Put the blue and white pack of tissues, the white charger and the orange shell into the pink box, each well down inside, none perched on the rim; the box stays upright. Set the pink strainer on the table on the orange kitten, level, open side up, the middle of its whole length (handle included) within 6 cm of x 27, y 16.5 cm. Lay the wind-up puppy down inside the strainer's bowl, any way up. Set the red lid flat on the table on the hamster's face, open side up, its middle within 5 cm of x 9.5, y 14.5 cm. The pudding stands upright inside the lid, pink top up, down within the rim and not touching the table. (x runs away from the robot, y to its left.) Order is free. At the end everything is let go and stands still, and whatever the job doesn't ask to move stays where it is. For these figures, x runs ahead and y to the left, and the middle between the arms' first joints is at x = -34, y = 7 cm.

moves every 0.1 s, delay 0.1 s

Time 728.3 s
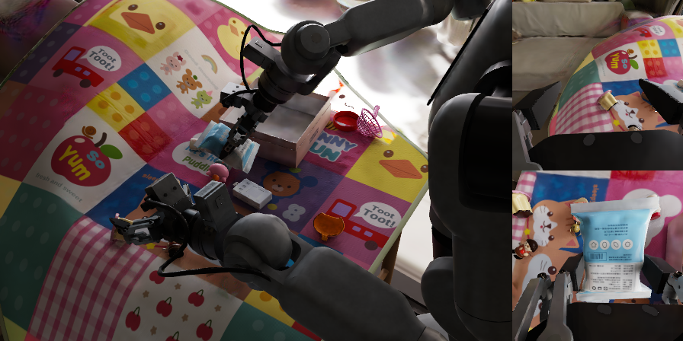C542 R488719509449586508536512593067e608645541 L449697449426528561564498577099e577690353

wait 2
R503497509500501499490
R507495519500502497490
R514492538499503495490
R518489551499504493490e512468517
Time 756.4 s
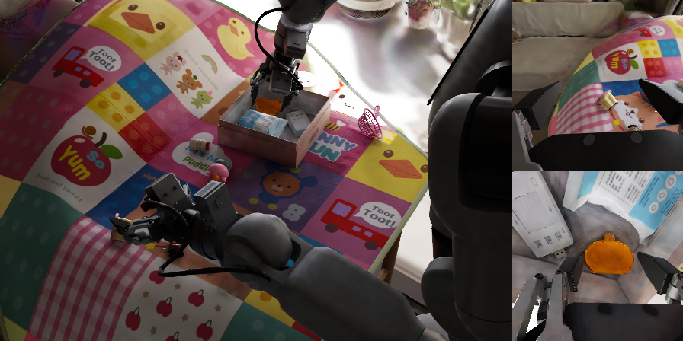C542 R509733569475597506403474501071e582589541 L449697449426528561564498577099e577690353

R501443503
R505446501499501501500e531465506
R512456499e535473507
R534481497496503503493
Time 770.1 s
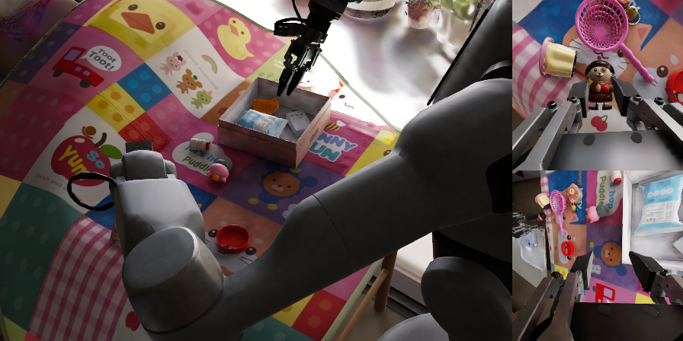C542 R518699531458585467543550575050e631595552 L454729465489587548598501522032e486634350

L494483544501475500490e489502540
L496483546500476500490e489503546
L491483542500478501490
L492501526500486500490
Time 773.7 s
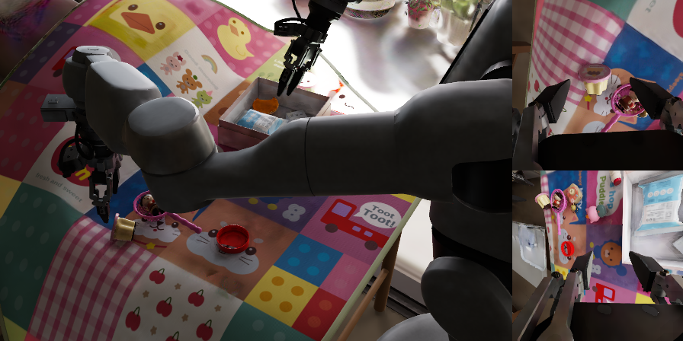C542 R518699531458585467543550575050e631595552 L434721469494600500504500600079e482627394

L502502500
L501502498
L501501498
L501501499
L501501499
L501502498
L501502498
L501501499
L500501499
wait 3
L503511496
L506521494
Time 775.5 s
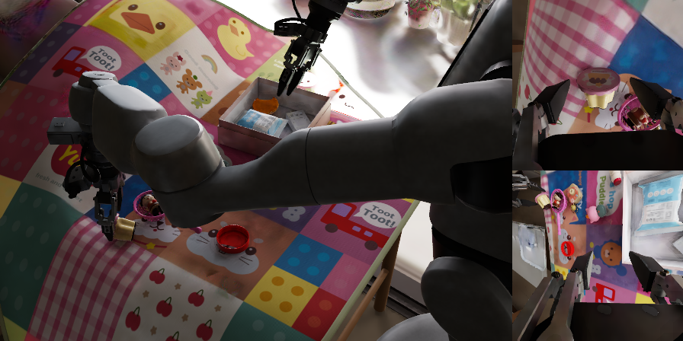C542 R518699531458585467543550575050e631595552 L435736468494600500504500600080e484635395

L500510500500499499460
L500503500500500499460
L500500500500500500460
L500500500500500500460
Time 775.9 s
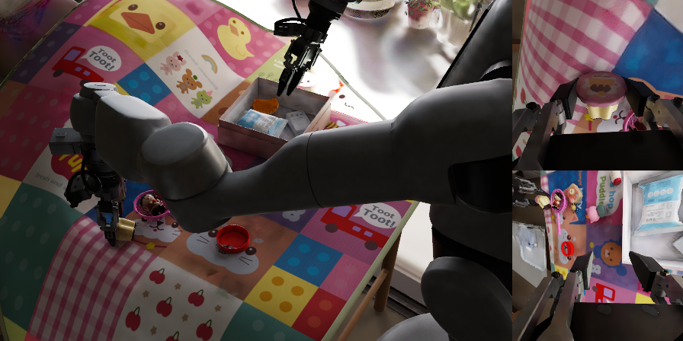C542 R518699531458585467543550575050e631595552 L435738468495600500503500600056e486638396

L500500500500500500460
L500500500500500500460
L500489500
L500479500
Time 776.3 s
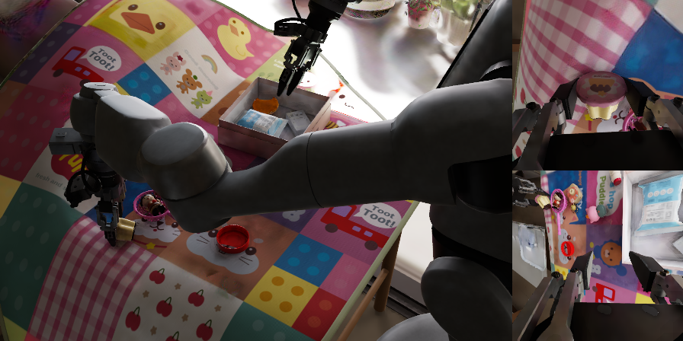C542 R518699531458585467543550575050e631595552 L435737467495600499503501600056e485637395

L498473502
L499474503
L500485502
L500494502
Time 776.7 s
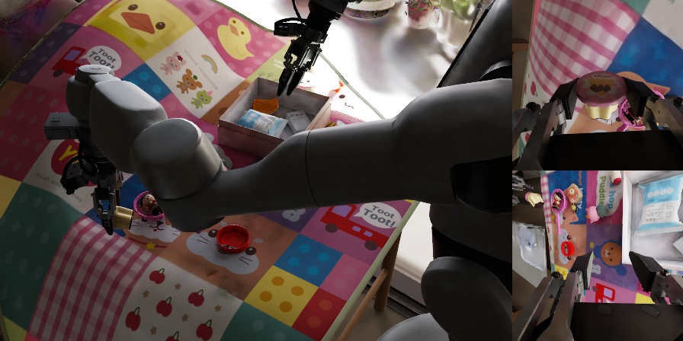C542 R518699531458585467543550575050e631595552 L435728468495600500503500600056e484635393

hold
hold
hold
hold
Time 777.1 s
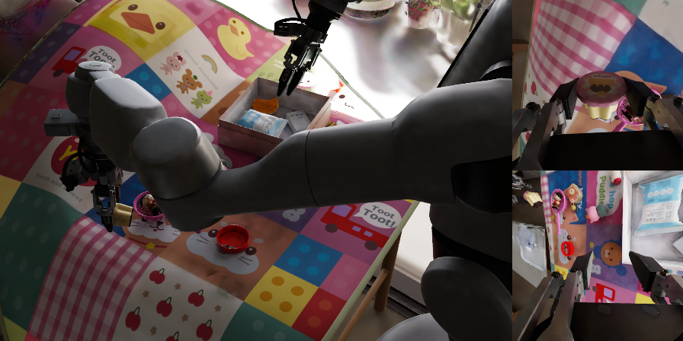C542 R518699531458585467543550575050e631595552 L435728468495600500503500600056e483634390

L506498500502503504490
L512497500505506507490
L526496503508512513490
L537494505511516518490
L548493508512519519490
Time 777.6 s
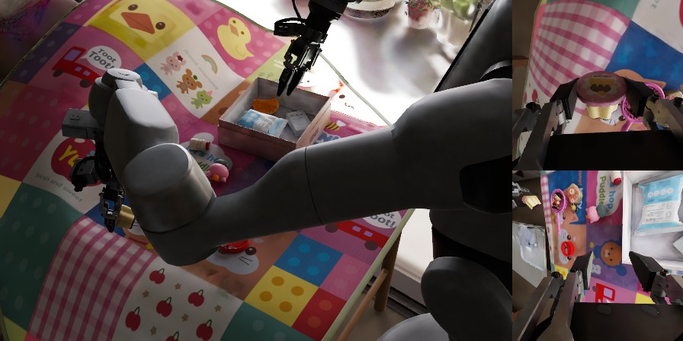C542 R518699531458585467543550575050e631595552 L439726466475596512515491598056e483635375

L551492508512520519490
L552492507513520519490
L550492505513519520490
L551494504512519519490
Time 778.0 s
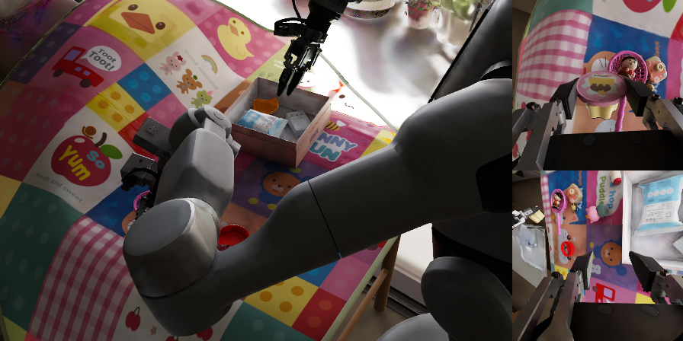C542 R518699531458585467543550575050e631595552 L452722468455582535541484590056e485636356

L550494503512518519490e516512469
L547494501512517519490e517514472
L547496500511517519490
L544496500511517519490
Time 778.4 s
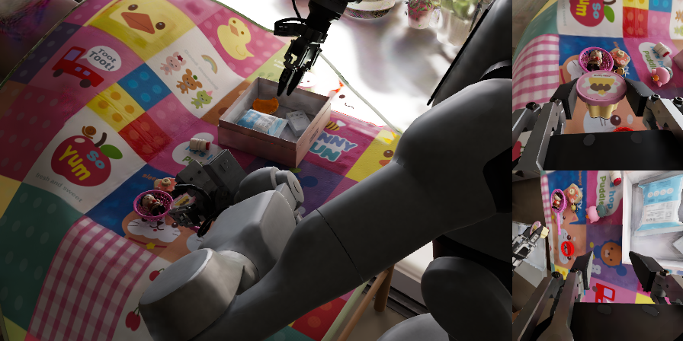C542 R518699531458585467543550575050e631595552 L471716469444552564570488571056e492641343

L543497499511517519490
L535503498510515518490
L526509497509513516490
L517519497505508510490e512519498
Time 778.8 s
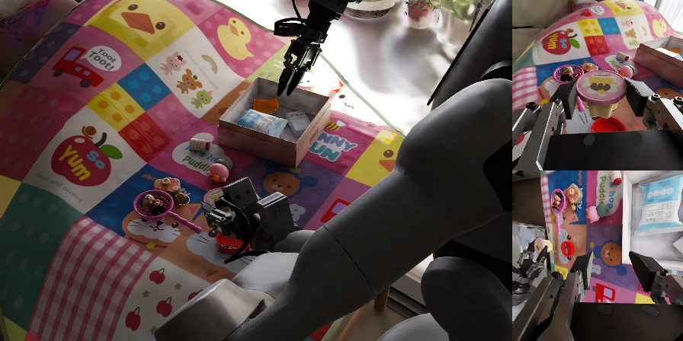C542 R518699531458585467543550575050e631595552 L486714470451523584586499551056e496646339

L513528497501504504490e512521501
L507525499
L501523500
L499514500
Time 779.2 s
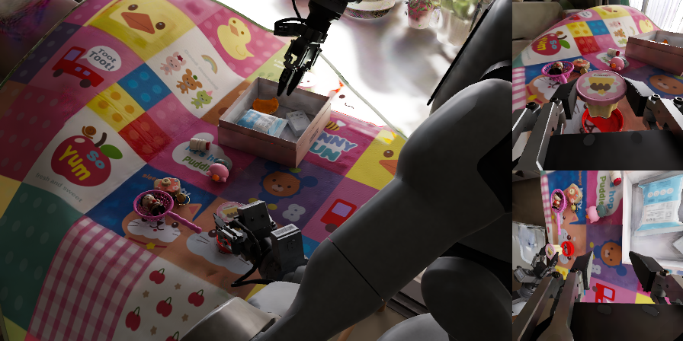C542 R518699531458585467543550575050e631595552 L489723469453521586588501548056e499651340

L500506500
hold
L502501501
L502501501
L502501501
hold
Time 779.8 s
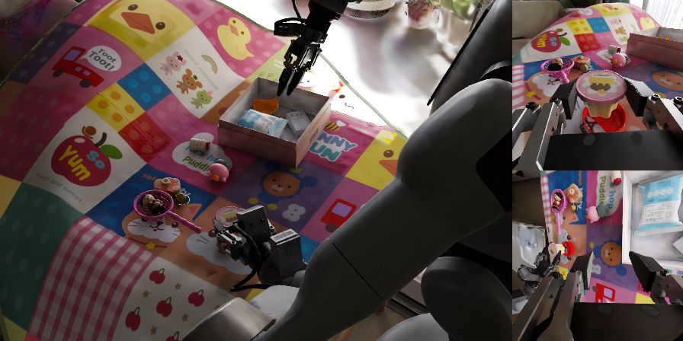C542 R518699531458585467543550575050e631595552 L489725469452521585588501548056e500652341

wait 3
L501508500
L502515501
L502517500
L500515499e509512500
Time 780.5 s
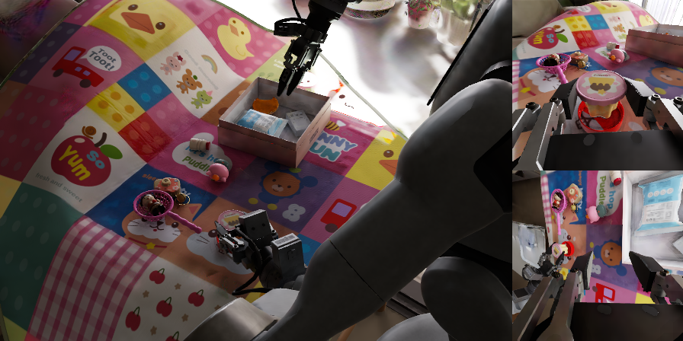C542 R518699531458585467543550575050e631595552 L490729470453521586588501548056e501655342

L498509499500499501522e509509496
L497504499500499500522
L497499500500500500519
L498499500500500500506
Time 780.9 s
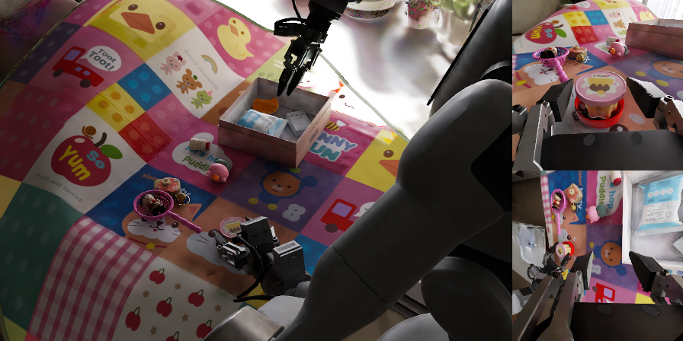C542 R518699531458585467543550575050e631595552 L491732470453521586588501548074e503657342

L497498500
L497498500
L497498500
L497498500
L497498500
L498499500
hold
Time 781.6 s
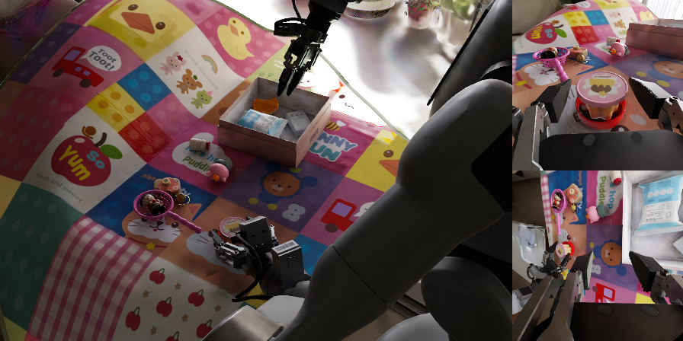C542 R518699531458585467543550575050e631595552 L490732470453521586588501548077e502657341

hold
L503491494
L507482487
L514467478
L520456472
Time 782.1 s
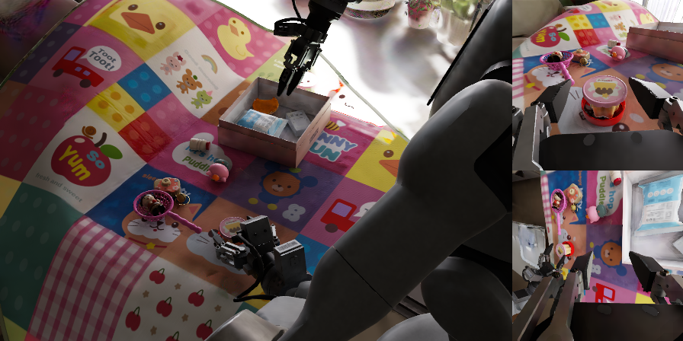C542 R518699531458585467543550575050e631595552 L492725464452521585588503548077e503652334

L523451470e513471458
L524451471e516471459
L519465479
L513476487
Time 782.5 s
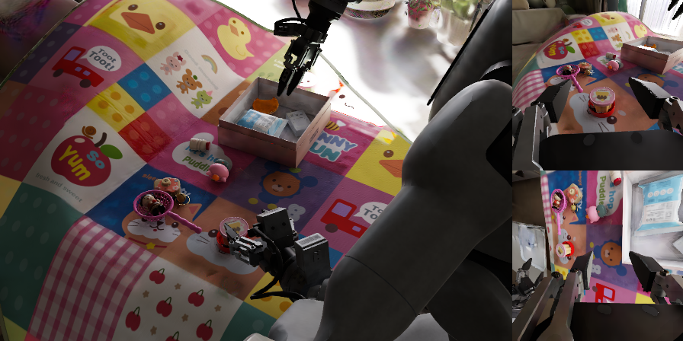C542 R518699531458585467543550575050e631595552 L499707452453521586588502548077e506641321

L506488494
L503497498
L502501500
hold
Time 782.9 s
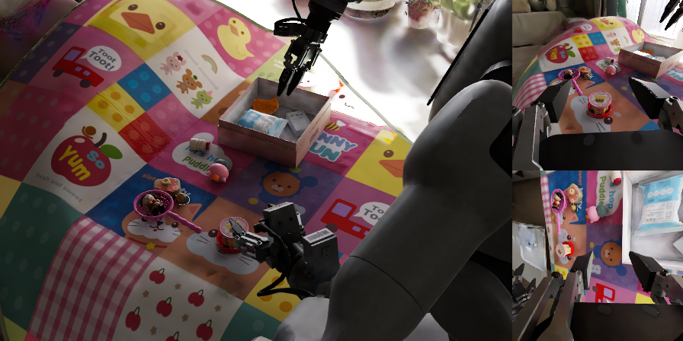C542 R518699531458585467543550575050e631595552 L500704450453521586588502548077e507638318

hold
hold
hold
hold
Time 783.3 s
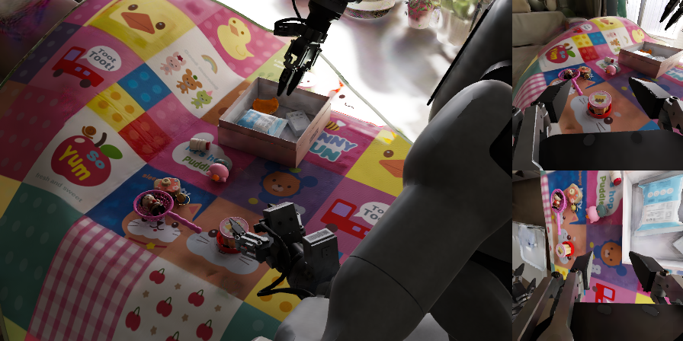C542 R518699531458585467543550575050e631595552 L500704450453521586588502548077e507638318

hold
hold
hold
hold
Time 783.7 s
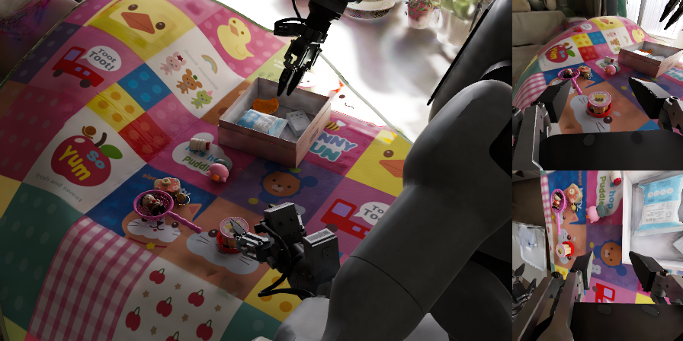C542 R518699531458585467543550575050e631595552 L501705450453521586588501548077e507638318

hold
hold
hold
hold
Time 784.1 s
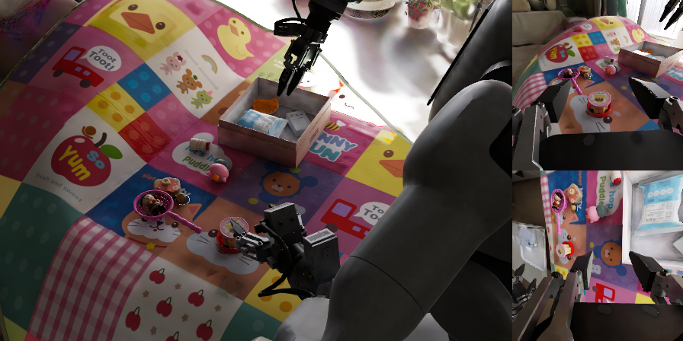C542 R518699531458585467543550575050e631595552 L501705450453521586588501548077e507638318

done
